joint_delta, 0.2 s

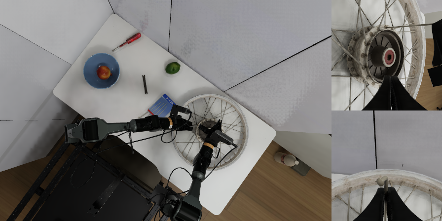R joints 7 101 -49 5 -25 -5, 480 -246 203, 91 11 -40, 12 -99 0, 2. L joints -48 119 -93 -15 18 -56, 387 -132 203, 45 -62 -65, 14 -67 73, 0. Camera 319 -30 1371, 4 3 -100, 60 -80 0

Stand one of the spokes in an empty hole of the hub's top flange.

R498504504481493518498
